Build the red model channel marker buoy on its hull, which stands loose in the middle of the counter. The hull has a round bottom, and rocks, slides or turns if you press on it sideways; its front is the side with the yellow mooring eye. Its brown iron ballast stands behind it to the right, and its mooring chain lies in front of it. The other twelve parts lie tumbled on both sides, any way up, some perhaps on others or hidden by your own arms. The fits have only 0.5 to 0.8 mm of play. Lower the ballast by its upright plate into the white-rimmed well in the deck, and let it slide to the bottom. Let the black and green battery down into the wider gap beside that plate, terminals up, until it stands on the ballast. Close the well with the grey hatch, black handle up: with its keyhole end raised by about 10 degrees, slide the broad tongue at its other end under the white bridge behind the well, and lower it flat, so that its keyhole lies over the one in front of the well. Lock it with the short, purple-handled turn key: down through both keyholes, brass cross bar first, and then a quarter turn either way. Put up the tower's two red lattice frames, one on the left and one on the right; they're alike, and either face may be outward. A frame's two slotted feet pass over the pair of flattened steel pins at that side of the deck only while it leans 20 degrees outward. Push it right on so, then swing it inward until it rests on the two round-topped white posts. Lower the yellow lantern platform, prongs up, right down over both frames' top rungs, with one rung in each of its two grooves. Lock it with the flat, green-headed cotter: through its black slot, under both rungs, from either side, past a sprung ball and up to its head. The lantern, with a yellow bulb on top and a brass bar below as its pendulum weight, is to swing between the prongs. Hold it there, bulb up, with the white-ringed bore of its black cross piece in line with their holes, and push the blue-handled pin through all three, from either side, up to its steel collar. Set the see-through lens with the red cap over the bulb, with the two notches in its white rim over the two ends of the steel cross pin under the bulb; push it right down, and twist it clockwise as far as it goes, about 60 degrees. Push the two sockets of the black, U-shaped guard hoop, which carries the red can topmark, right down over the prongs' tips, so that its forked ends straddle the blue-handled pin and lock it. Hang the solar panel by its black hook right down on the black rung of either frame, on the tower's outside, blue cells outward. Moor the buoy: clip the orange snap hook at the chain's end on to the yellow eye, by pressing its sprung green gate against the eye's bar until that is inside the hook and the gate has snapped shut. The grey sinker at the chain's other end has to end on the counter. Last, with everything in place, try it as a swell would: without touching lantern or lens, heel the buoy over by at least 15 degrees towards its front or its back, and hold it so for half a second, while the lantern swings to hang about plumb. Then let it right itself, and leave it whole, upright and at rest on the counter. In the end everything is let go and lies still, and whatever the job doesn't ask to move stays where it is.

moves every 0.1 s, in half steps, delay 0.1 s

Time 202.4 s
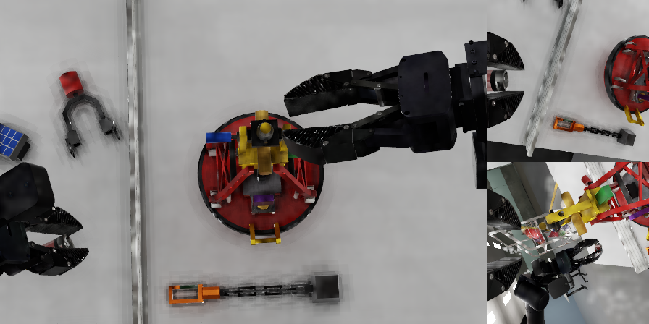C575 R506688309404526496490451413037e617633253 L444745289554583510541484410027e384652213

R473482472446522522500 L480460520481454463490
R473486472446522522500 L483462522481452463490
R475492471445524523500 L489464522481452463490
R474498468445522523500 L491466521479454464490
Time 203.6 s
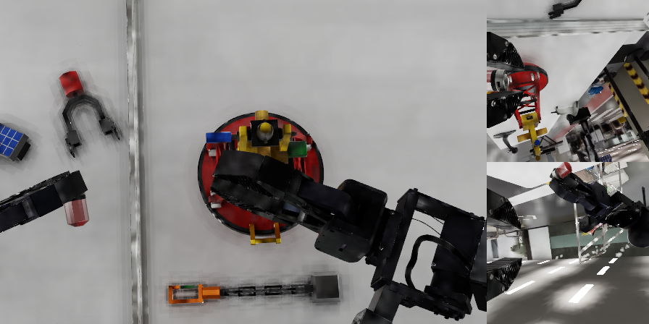C575 R489689297409494541514403518037e616651242 L450723305574534557547412492027e388661197

R474542478443522525500 L547484518479456461490
R475546483443524525500 L550484520479454461490
R475552486445524523500 L559488522480454460490
R476552489445522523500e467556467 L565492520481456458490
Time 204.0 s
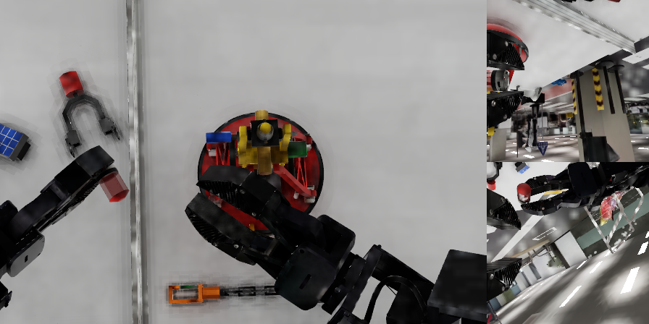C575 R484698294418499557536422551037e611661238 L460720310560525576519403518027e397670188

R479558494446524524500e465556463 L541494509488474476490
R484566501445526523500 L516498499496494492490
R484578505445524523500 L496498502
R486582509446524522500
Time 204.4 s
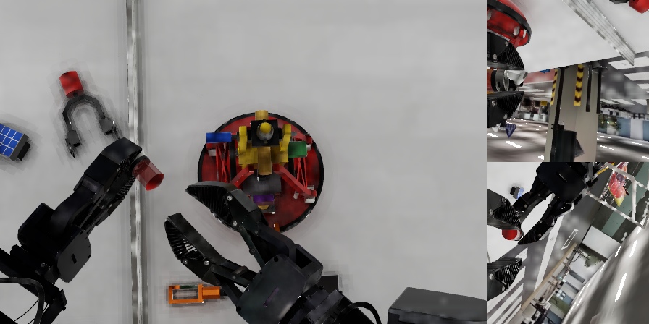C575 R479711294428511568558455568037e604671233 L465719311554523581505403524027e405676183

R494552505469514511500
R499516502492504504500
R503502502
hold
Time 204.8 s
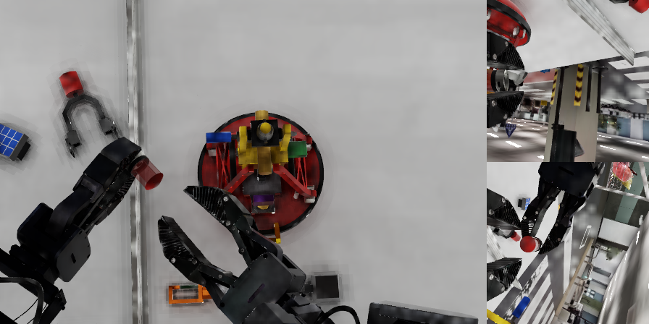C575 R478717295431517571564467570037e599675231 L465719311554523581505403524027e405676183

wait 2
R485500516500502500500
R470498530
R466494535499502502500
R480496523
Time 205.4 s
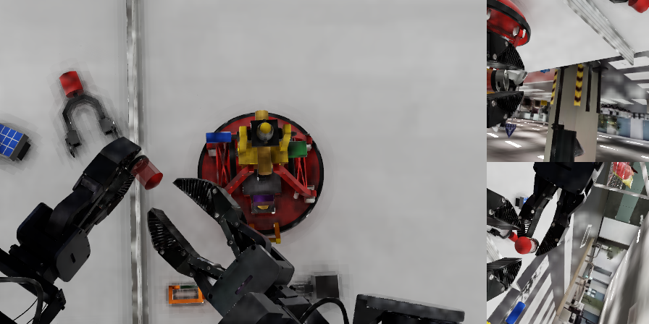C575 R474717299432517571565469570037e596676232 L465719311554523581506403524027e405676183

R485500519
R485504519
R485502519
R489502514
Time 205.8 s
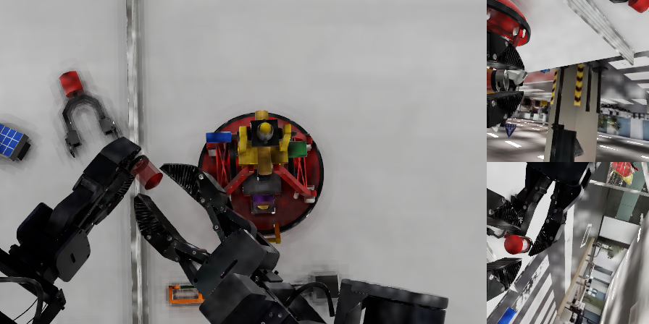C575 R471717302432517571565469569037e592677234 L465719311554523581506403524027e405676183

R492502511
R493502512
R490502513
R490502513
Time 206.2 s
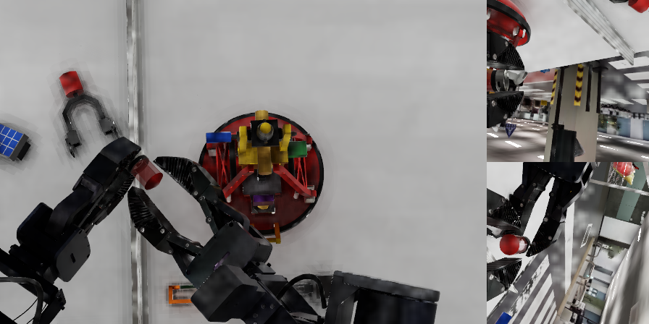C575 R469718304432518571565469569037e590678235 L465719311554523581506403524027e405676183

R493500510
R498498506
hold
R499498502500502500463
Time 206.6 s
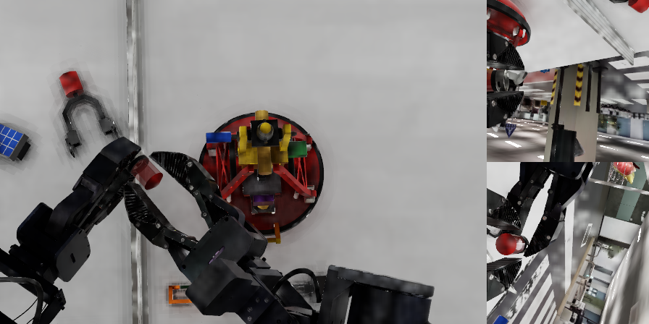C575 R468718305432518571565469569037e589678235 L465719311554523581506403524027e405676183

R499498502500502500463
R499498502500500500474
R500498500500500500475
R500500500500500500475
R500500500500500500475
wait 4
L500500500500500500514
L500500500500500500512
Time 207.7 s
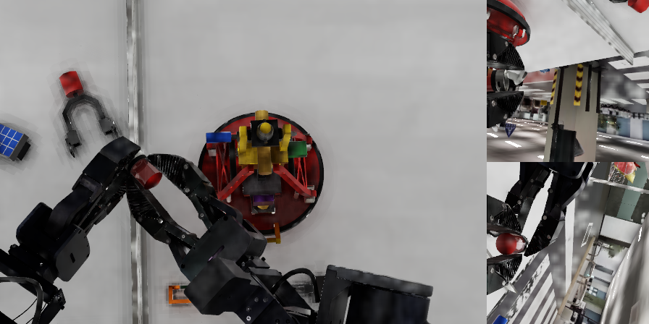C575 R468718305433518572565469569026e588678235 L465719312554523581505403524027e405676183

L500500500500500500510
hold
hold
hold
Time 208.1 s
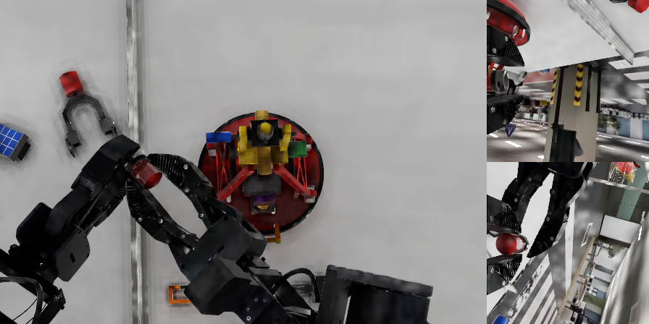C575 R468718305433518572565469569026e588678235 L465719312554523581505403524037e404675182

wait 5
L487496480
L475490463
L460484444
L454478432
R533502480508480483490 L471468445507520510500
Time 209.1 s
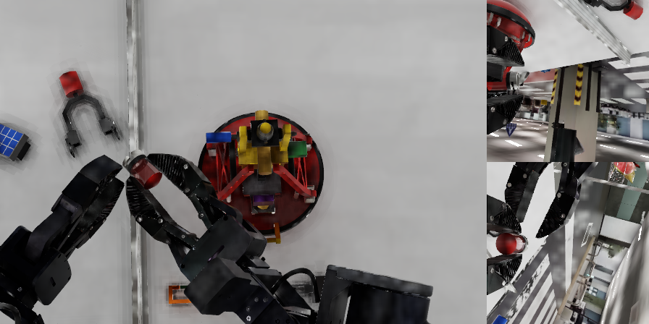C575 R468718305433518572565469569026e592676236 L458716301554523581505403524037e398669178

R564506458513460467490 L492454464515540519500
R580494470516456459490 L503448482519546525500
R567478478517454461490 L516456485517546523500
R558462494519454462490 L530460487519548522500
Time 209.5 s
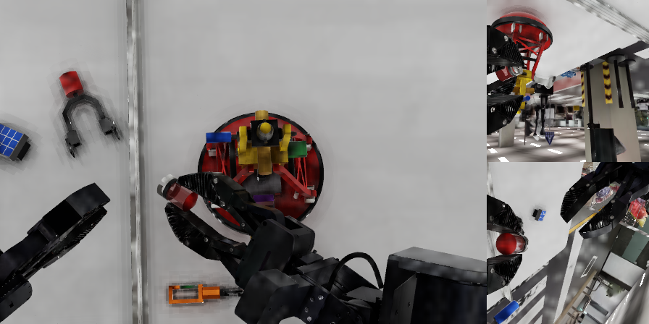C575 R481718298420532550530449580026e606664240 L460707294574524563525404508037e387659182

R554458506517454461490 L537466491519548522500
R544444518519454462490 L545472494519548522500
R541440529519454462490 L549478495519548522500
R533436535518454463490 L551484496519546522500
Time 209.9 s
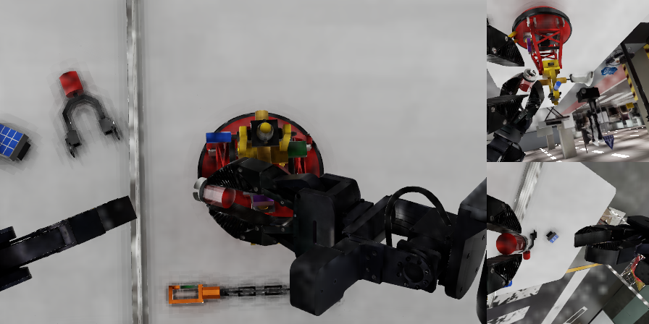C575 R491710298418552526485438577026e614648247 L469703290587532537539409484037e384656197

R531434541519454462490e497452538 L554488496519548522500
R527434551521456463490e482458544 L550498493517548521500
R518432552519456465490 L546506495520548520500
R514438554518456463490 L527504501512528511500
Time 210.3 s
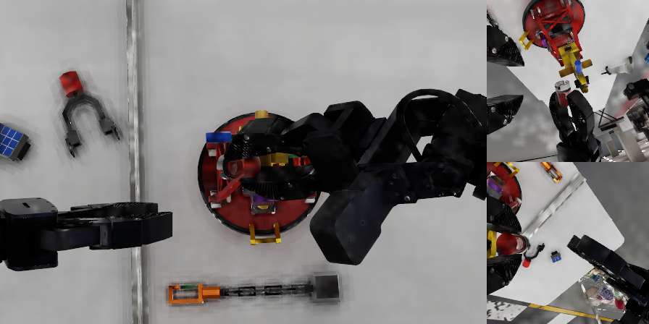C575 R497699305431572506443441557026e611638256 L479705287589544510544420458037e387658211

R513440555519454462490 L512494504503508502500
R511450548519454462490
R509458544519456462490
R508472536516454462490
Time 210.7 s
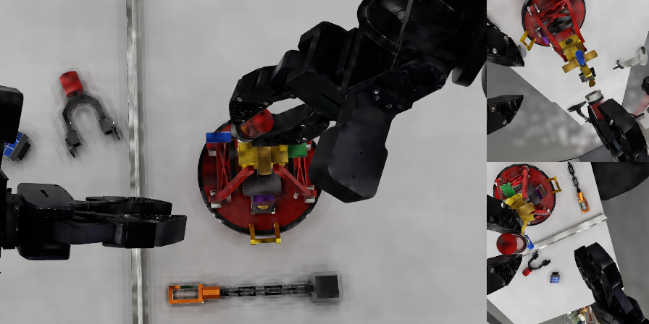C575 R500690312454589495414457526026e599629269 L480704288589545507543421456037e389658216

R506480532516454462490
R509498522517456461490
R507508510517456461490
R509528494515454461490e423494522
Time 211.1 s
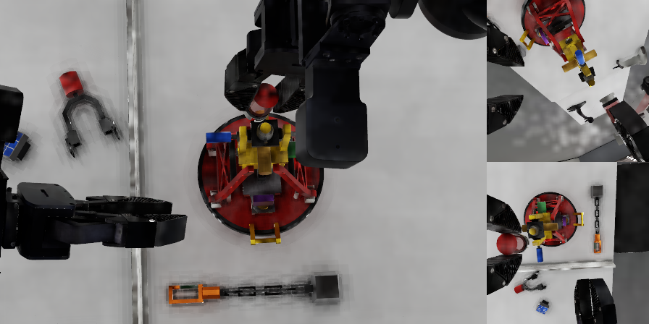C575 R501689316483598495402483491026e582623277 L480704288589545507543421456037e389658216

R509542484515454461490e429502514
R504532485509474479490
R500512493502492494490
hold
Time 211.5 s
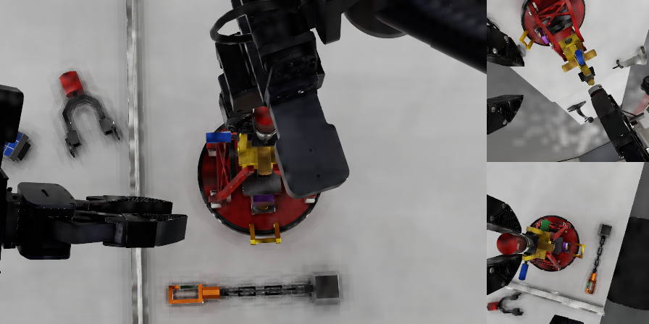C575 R502694313500600500405500470026e572622280 L480704288589544507543421456037e389658216

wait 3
R502506501
R500512500
R498514499
R500516497
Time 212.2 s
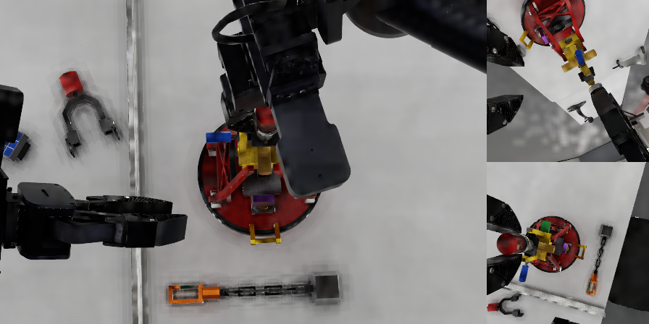C575 R503695314500600500405500470026e573623280 L480704288589544507543421456037e389658216

R497516498
R498514496
R498512496
R498512499
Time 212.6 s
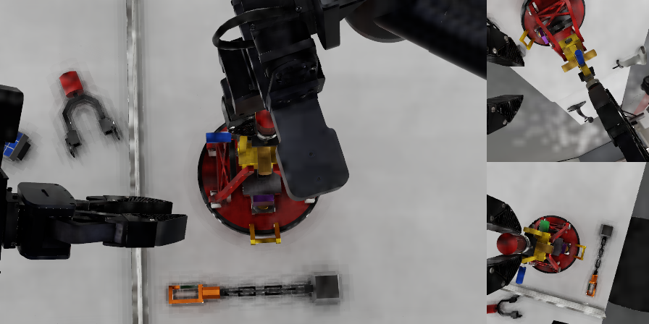C575 R503698314500600500405500470026e572624279 L480704288589544507543421456037e389658216

R498512499
R497510498
R497510498499506502490
R498510499499512502490
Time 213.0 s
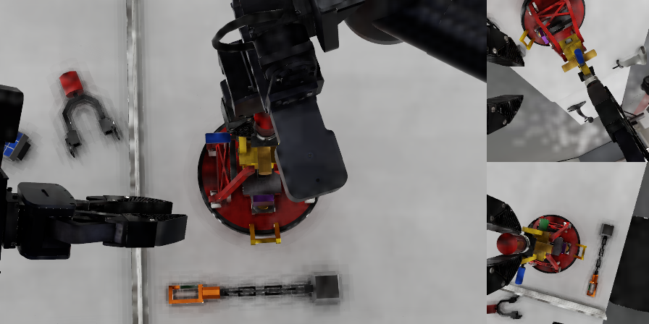C575 R502699314500600500404500471026e572624279 L480704288589544507543421456037e389658216

R502512497498498499490
R500500500500500500490
R500500500500500500490
hold
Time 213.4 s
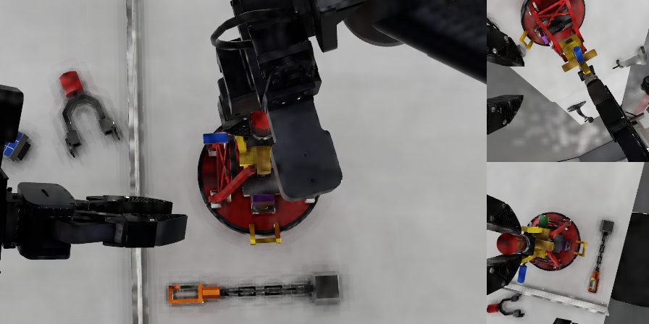C575 R502699314499600500404499473026e572625279 L480704288589544507543421456037e389658216

hold
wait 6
R500494500
R500486500
R500486500
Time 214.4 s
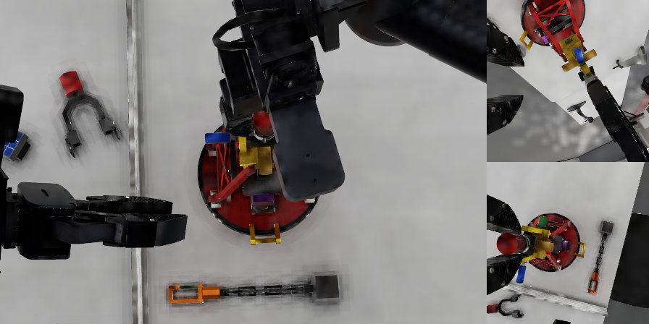C575 R502698314499600500404499472026e573624279 L480704288589544507543421456037e389658216

R500492500
hold
hold
R498500499501498496490
R498504499500494490490
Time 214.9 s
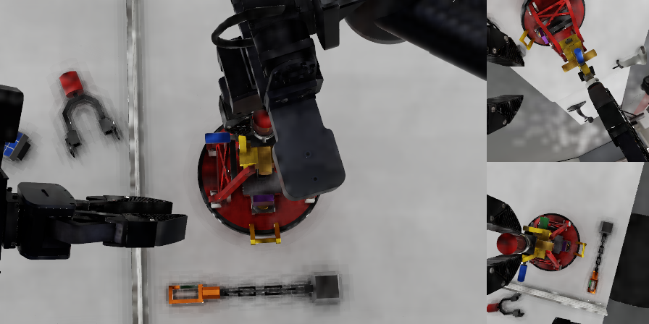C575 R502697314500600500404500472026e572624279 L480704288589544507543421456037e389658216

R495508496500494493490
R498508499
R502508501
R500510500
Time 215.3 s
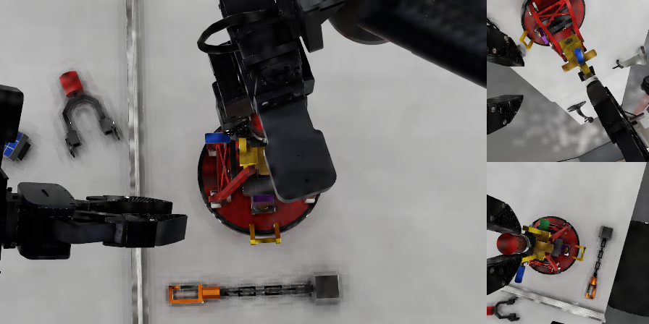C575 R502698314503600500405503469026e570624280 L480704288589544507543421456037e389658216

R500510500500506500490
R498508499500512500490
R501506498498496499490
R501506498497478500490
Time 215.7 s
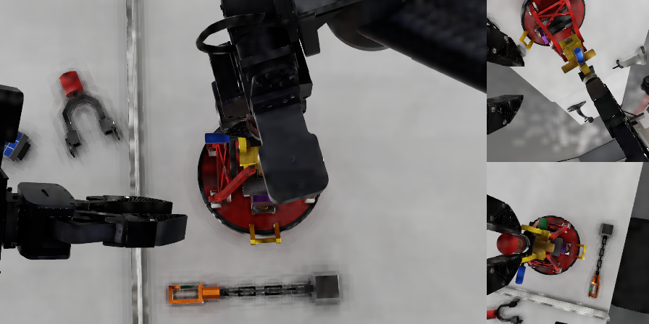C575 R502700313504600500404503471026e570625280 L480704288589544507543421456037e389658216

R499506502500492500490
R500504503500514500490
R501508498500510500490
R502510497500498500490
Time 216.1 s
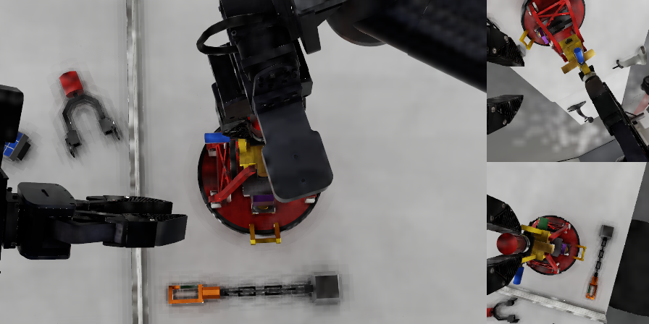C575 R502700314503600500404503471026e569625280 L480704288589544507543421456037e389658216

R501508498
R501508498
R501506498
R501506498
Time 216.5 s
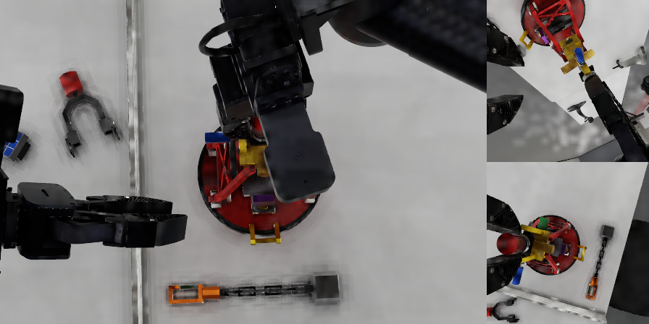C575 R502701314503600500405503469026e569625280 L480704288589544507543421456037e389658216

R500506497
R500506497
R502506497
R501504498
hold
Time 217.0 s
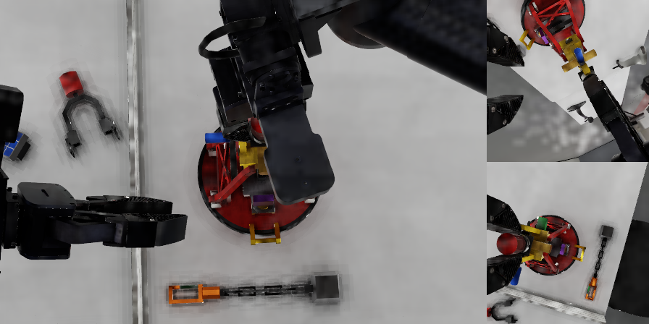C575 R502702314503600500405503469026e569625280 L480704288589544507543421456037e389658216

hold
R500500500500522500490
R502500501500544500490
R502500497502550501490
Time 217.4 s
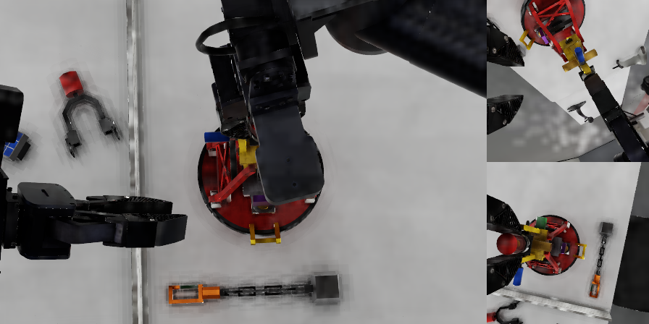C575 R502702314503600500401503485026e571626279 L480704288589544507543421456037e389658216

R502500497502550501490
R502500494500548500490
R501500496500550500490
R501500496502550501490
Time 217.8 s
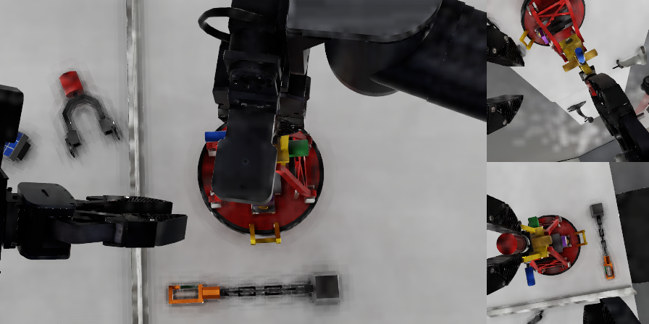C575 R502702314503600499403503522026e577628278 L480704288589544507543421456037e389658216

R502500497502550501490e511496498
R502500497502548501490e504492501
R501500498503548500490
R500500497501550498490
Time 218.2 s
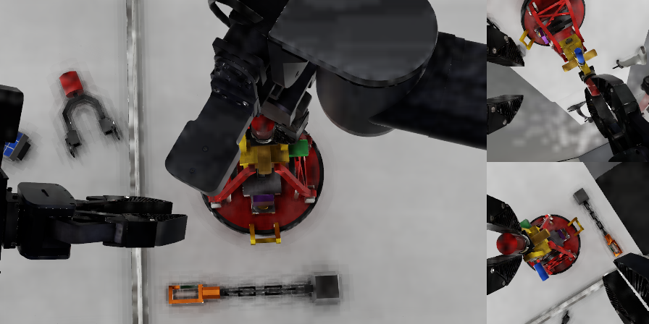C575 R503702314503600500417502556026e578629278 L480704288589544507543421456037e389658216

R500500497501550498490
R500500497500528500490
R500500497500508500490
hold
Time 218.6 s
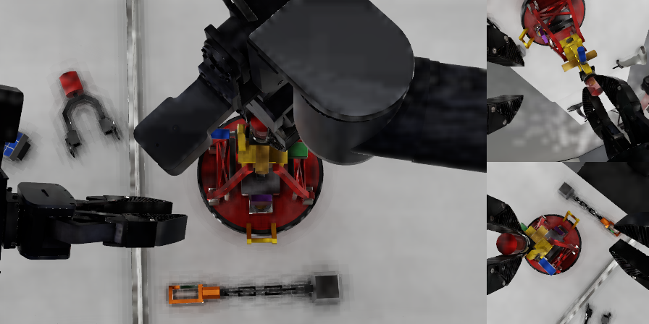C575 R503702314503600500432502573026e577630278 L480704288589544507543421456037e389658216

hold
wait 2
R500500500500500500514
R500500500500500500508
R498500499500500500506
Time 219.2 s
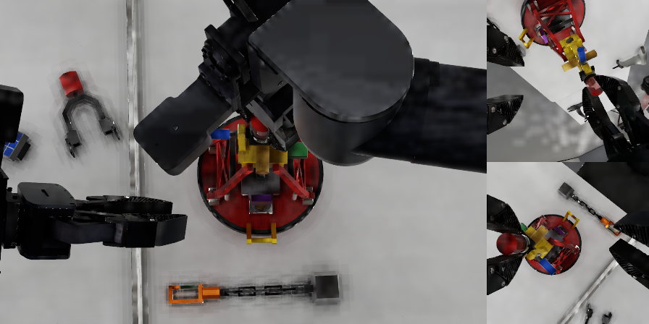C575 R503702314503600500432503573033e576630278 L480704288589544507543421456037e389658216

hold
hold
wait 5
R500486500 L473534532495482519512
R500474500 L446568564491464538512
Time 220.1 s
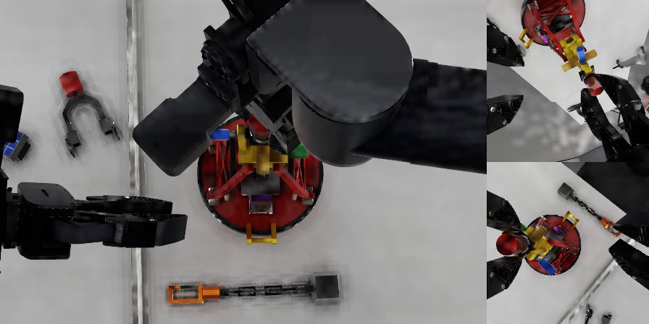C575 R503701313504600500432503573033e576629278 L479707290586550511550423459039e390659217

R499452502 L431578578489460542519
R500438503 L431578578490462540514
R466424502495502524506e516462502 L432580579490462540517
R435420496488506546506e528482496 L435578579490462540511
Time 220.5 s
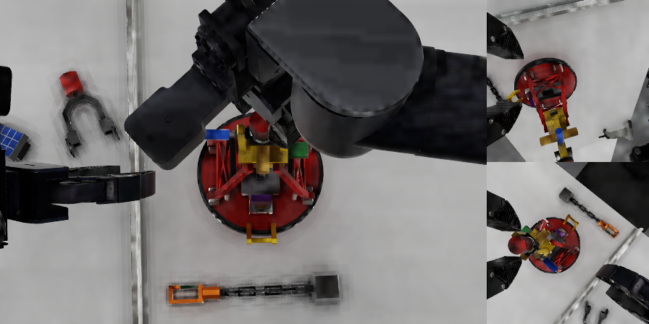C575 R499690312497600497432500573034e577627278 L464724307560575528580442484060e394662221

R416476499488512549506 L434578578489460542507
R400544492488514546500 L435578576487460543500
R415602480485514539500 L445574566487460543500
R435616483485514536500 L450568560489458544500
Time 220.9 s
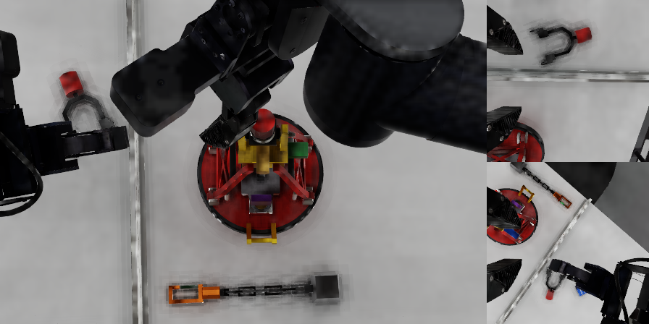C575 R480694312464593493441483579040e578634276 L449740323523591534595471514066e405666230

R471576488490510520500 L465560543489458544500
R496530492494504505500 L477552530487458543500
L494528515492478524500
L501508506498494506500
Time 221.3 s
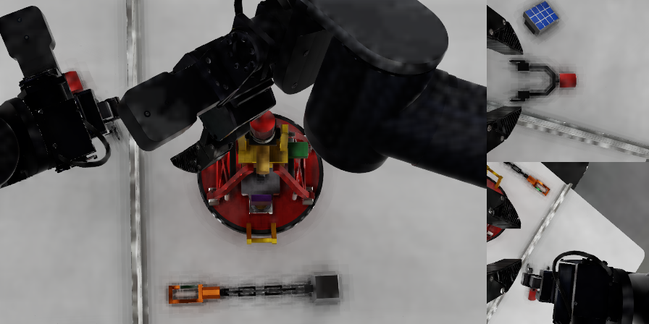C575 R476703310455589490446482582040e578643273 L445751329489595528592499539066e418670238

L492500501
L496500499
L496502499
L494502498
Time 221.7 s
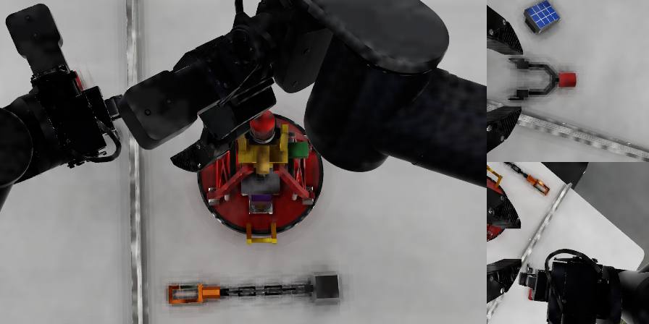C575 R476703310455589490446482582040e578643273 L444750330489595528592499540066e419670239

L496502499
hold
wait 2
L494524515
L487550530
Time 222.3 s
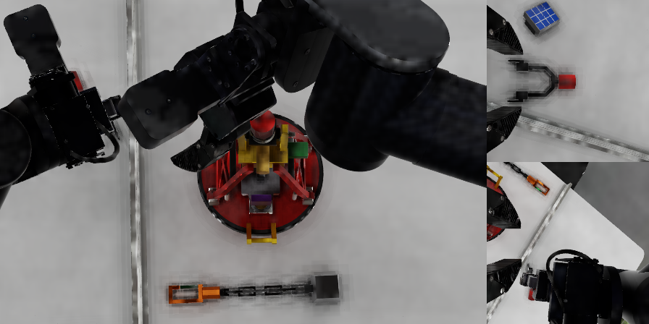C575 R477703310455589490446482582040e578643273 L443752331489595529592499540066e420669240

L488548526
L489548522
L489554522
L492536511
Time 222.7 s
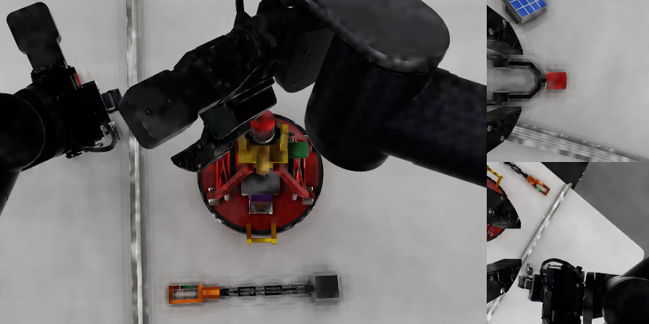C575 R477703310455589490446482582040e578643273 L441763336489595529592499539066e426667246

L492522507
L496520509
L499514504
hold
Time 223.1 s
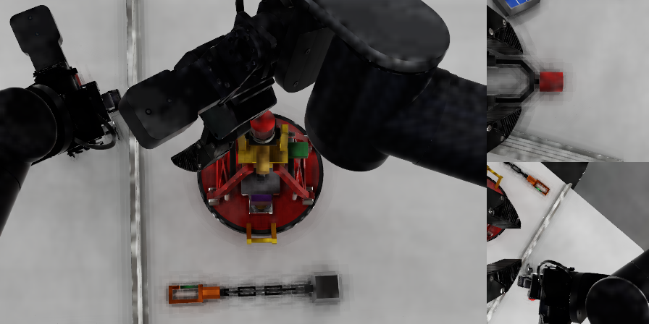C575 R477703310455589490446482582040e578643273 L440768337488595528592499540066e430665250

L502498501500502500460
L504498501500502500460
L502498501500500500460
L500500500500500500460
